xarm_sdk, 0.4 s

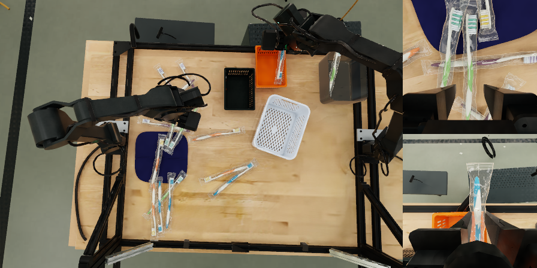R 363 -124 95, 44 0 -90, 0 -100 0, 18. L 84 254 57, -1 1 -100, 27 96 1, 39. Camera -48 154 873, 10 0 -100, 3 -100 0
right.set_servo_cartesian([363.2, -124.3, 94.7, -180.0, -25.8, 0.2])
right.set_gripper_position(191)
left.set_servo_cartesian([84.0, 254.4, 57.0, 179.7, -0.4, 164.6])
left.set_gripper_position(410)

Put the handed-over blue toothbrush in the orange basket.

right.set_servo_cartesian([362.5, -124.7, 73.7, -180.2, -25.7, 0.3])
right.set_gripper_position(325)
left.set_servo_cartesian([83.9, 254.2, 56.6, 179.7, -0.4, 164.6])
left.set_gripper_position(401)
